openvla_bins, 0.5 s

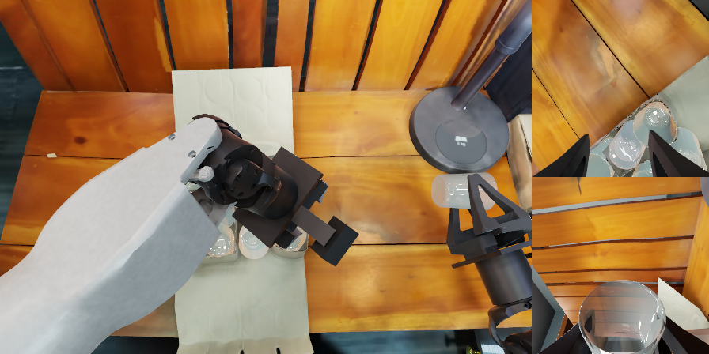R 262 16 565, -28 -91 30, -14 35 93, 43. L 51 48 573, 45 31 84, -58 81 2, 46. Camera 693, 1 -36 -93

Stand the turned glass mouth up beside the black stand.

128 128 128 128 128 128 100 88 138 133 125 61 151 128
